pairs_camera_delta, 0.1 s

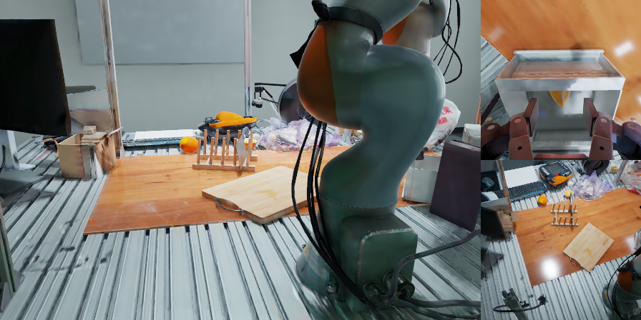R 493 -17 1051, 21 96 19, 44 -27 86, 56. Camera 407, 0 -96 -29

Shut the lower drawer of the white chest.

position x=-14 y=+0 z=+6 rotation rx=-1.6 ry=+0.5 rz=-3.0 grip=+1
